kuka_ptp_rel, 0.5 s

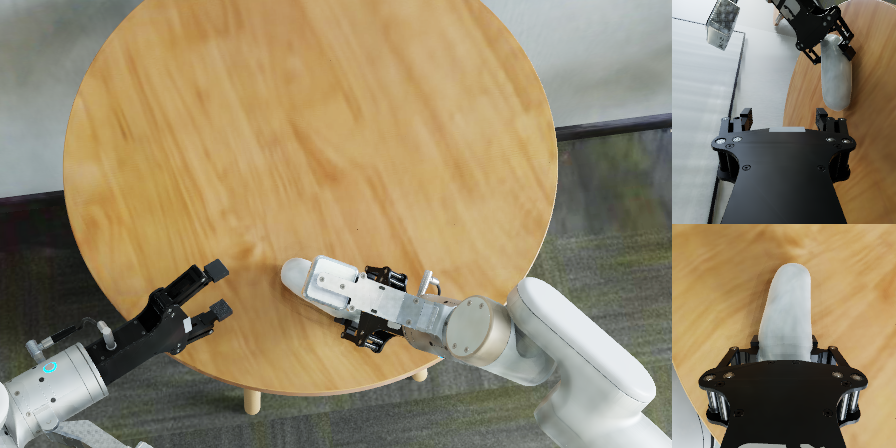R joints 25 19 -45 -89 -10 45 36, 457 -3 29, 40 46 -79, 89 -42 20, 40. L joints -27 58 61 -83 39 -32 20, 448 142 132, 53 -83 -19, -25 6 -97, 68. Camera 178 40 1056, 34 -3 -94, -8 -100 0

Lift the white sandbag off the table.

R: PTP_REL {A1 4.17, A2 1.57, A3 -0.48, A4 -0.72, A5 1.27, A6 1.29, A7 6.23}
R: GRIP(19.8)
L: GRIP(69.5)
